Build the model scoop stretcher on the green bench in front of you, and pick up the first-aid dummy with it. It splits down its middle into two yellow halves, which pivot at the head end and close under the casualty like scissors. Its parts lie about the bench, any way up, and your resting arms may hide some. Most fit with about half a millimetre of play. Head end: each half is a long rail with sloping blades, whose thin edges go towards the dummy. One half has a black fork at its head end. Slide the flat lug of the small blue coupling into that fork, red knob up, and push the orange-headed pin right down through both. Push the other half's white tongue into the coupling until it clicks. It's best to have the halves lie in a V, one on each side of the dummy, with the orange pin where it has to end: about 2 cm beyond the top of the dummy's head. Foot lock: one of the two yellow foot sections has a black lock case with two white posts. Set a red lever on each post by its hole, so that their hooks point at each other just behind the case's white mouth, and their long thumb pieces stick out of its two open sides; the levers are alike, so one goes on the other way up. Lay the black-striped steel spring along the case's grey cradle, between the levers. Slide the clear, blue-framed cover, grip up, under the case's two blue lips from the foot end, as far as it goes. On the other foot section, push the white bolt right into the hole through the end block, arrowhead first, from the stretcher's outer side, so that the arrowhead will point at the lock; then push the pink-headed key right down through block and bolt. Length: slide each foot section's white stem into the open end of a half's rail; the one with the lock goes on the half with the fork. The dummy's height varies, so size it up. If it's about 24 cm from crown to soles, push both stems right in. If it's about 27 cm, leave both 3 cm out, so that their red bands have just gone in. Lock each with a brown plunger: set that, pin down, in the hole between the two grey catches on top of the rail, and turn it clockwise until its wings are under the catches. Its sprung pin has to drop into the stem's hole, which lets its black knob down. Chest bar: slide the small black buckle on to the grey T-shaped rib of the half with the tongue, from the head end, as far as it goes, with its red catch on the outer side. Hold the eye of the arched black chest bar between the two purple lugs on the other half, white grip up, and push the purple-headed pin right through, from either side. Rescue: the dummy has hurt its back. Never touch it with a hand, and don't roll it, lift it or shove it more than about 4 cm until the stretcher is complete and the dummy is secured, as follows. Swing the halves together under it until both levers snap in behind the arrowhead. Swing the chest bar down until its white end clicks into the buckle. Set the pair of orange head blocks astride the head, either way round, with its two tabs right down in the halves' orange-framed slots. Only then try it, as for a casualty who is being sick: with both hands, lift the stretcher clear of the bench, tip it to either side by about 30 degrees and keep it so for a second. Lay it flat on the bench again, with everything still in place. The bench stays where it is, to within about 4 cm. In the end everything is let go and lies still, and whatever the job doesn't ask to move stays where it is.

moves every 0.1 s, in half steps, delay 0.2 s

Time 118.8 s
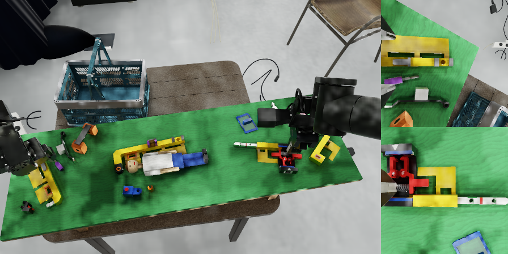C556 R577691358500600499508501600000e607588298 L401681342480594529582500557058e405615247

R512454502
R508470501
R502488500
hold
hold
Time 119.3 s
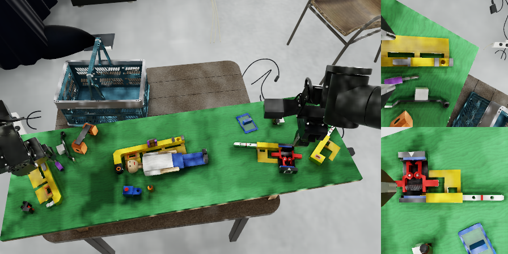C556 R579683358499600499508501600000e610583296 L401681342480594529582500557058e405615247

hold
R492512501
R482526501
R474540500
R474546500
R484542499
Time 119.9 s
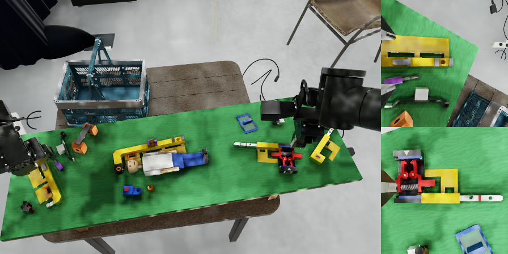C556 R577686359500600500508500600000e608584297 L401681342480594529582500557058e405615247

R492534499
R496520499
R496512499
R496508499
R498508500
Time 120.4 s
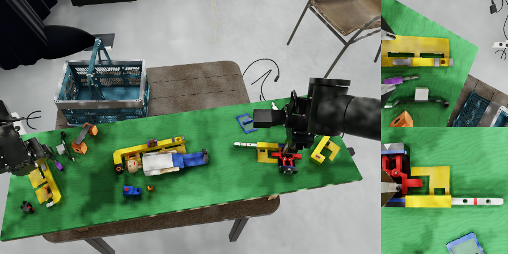C556 R575693359500600499508501600000e604589299 L401681342480594529582500557058e405615247

R498506500
R498502502
hold
hold
R500490500
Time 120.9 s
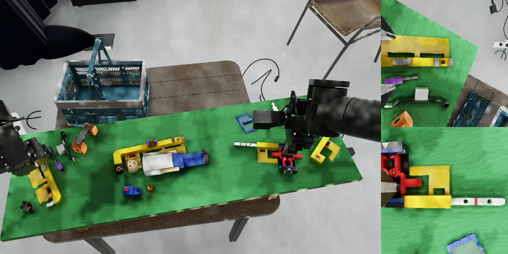C556 R575694359500600499508501600000e604590298 L401681342480594529582500557058e405615247

R504480501
R510464500
R516456501
R518452501
R518452501
R510470502
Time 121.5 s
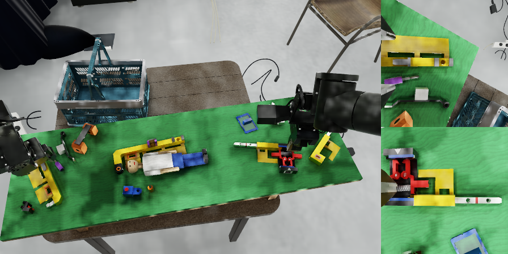C556 R576687358499600499508501600000e607586297 L401681342480594529582500557058e405615247

R504490503
Re507506497
hold
hold
hold
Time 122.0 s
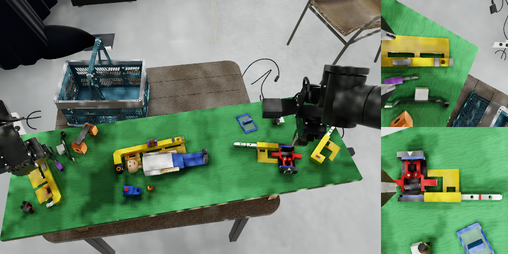C556 R578683359500600500508500600000e610583296 L401681342480594529582500557058e405615247

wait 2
R492492497502490500514
R485482494504482499507
R469480491511466498511
R457486487513454496506
R441492478515444494514
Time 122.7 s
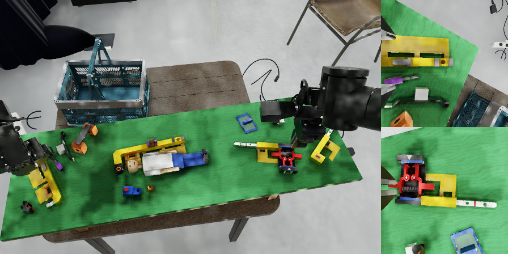C556 R576681358500600502498498600008e611582296 L401681342480594529582500557058e405615247

R429492475515440494511
R416494470515436494517
R414496470517436495512
R408500467515438494517e478494511
R406500465515438494512e471496514
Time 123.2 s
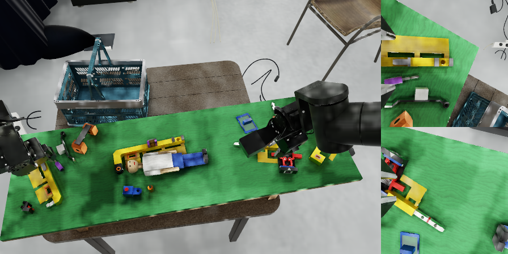C556 R558679352500599517449486585027e610577296 L401681342480594529582500557058e405615247

R401502462513438496517
R401504462515436494512
R400502466517438495517
R401504462515438494511
R402502464515438494509
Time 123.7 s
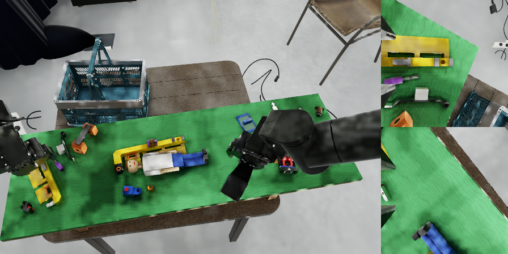C556 R534679344492595529411480541051e600575300 L401681342480594529582500557058e405615247

R402502466515438492500
R404504466515438492500
R405504471517438495500e440502509
R411504474517438495500e444508505
R412506470515438494500
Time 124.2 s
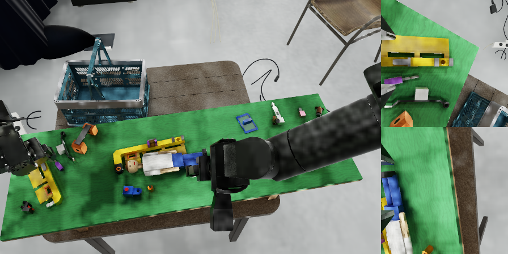C556 R508680335478591534403483484062e583572303 L401681342480594529582500557058e405615247

R413506472515438494500
R421506477517438495500e447512500
R437506486517444495500e465520501
R446510485513452496500
R459512489509466497500
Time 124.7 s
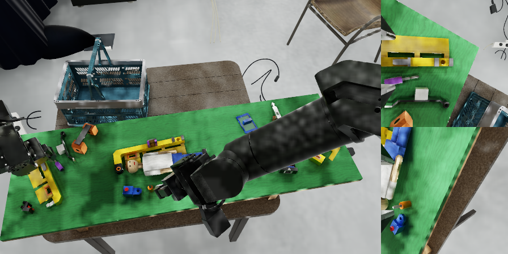C556 R487681327464588531427494432062e569573304 L401681342480594529582500557058e405615247

R474514498505480497500e489528502
R491510503502492498500e506528503
R496504499
hold
hold
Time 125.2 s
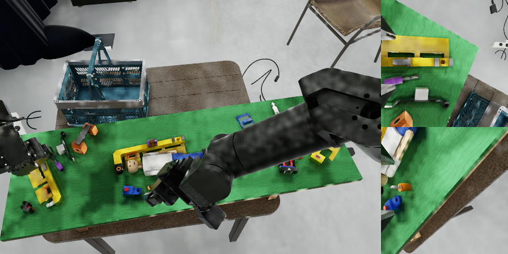C556 R480683326459587528444500417062e565578304 L401681342480594529582500557058e405615247

hold
hold
R497520504500494500476
R495540505500488500476
R493552507500490498483
R491550509500494498495e496562499
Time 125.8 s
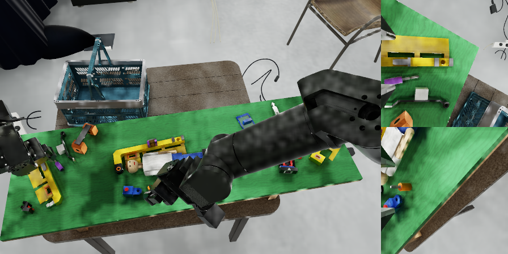C556 R479685326457586527446499416049e565580304 L401681342480594529582500557058e405615247

R489538506e506560499
R491528505
R491512503498500500462
R496504501498498500462
R498500500500500500474e504508501
